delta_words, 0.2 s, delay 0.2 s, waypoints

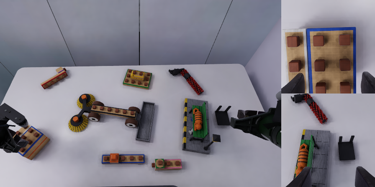R 291 420 210, 4 71 70, 100 1 -7, 45. L -424 596 208, 14 97 22, 86 -1 -51, 60. Camera 704, 0 83 55, 100 0 0

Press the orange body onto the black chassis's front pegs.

R left 1 up 1 tipnear 1 open 1 L right 4 down 18 away 6 cw 1 close 1
